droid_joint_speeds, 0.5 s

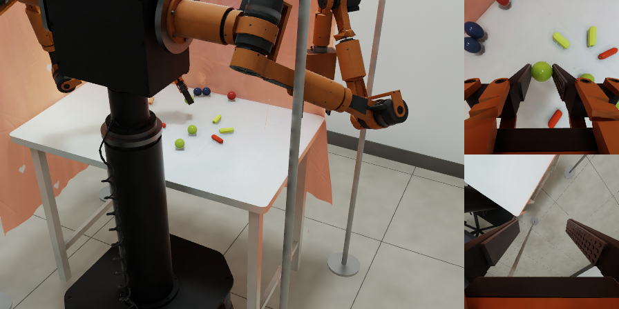R joints 142 -50 -101 -117 80 146 11, 282 -413 270, -1 0 -100, 65 -76 -1, 72. L joints -107 -86 134 -99 -18 85 -2, 510 141 79, 24 -32 -92, -72 -69 6, 34. Camera -1054 -867 1056, 74 39 -55, 47 -88 0

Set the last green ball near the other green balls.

[0.00, 0.00, 0.00, 0.00, 0.00, 0.00, 0.00, 0.00, 0.09, 0.06, -0.03, -0.08, -0.09, -0.02, 0.22, 0.61]
